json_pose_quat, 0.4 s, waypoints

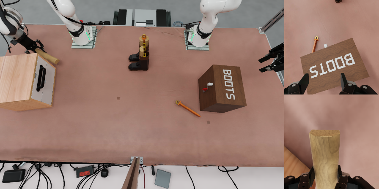R 209 -788 79, 14 29 -95, -89 45 1, 46. L 500 601 414, 4 -40 -92, -90 38 -20, 65. Camera 836 32 936, -32 -1 -95, -2 100 0
{"right": {"position": [0.209, -0.788, 0.079], "rotation": [0.136, -0.515, 0.842, 0.089], "gripper": 0.046}, "left": {"position": [0.500, 0.601, 0.414], "rotation": [0.093, 0.528, -0.825, 0.181], "gripper": 0.065}}

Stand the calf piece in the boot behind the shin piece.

{"right": {"position": [0.209, -0.766, 0.146], "rotation": [0.122, -0.532, 0.832, 0.098], "gripper": 0.006}, "left": {"position": [0.501, 0.601, 0.414], "rotation": [0.093, 0.527, -0.825, 0.181]}}
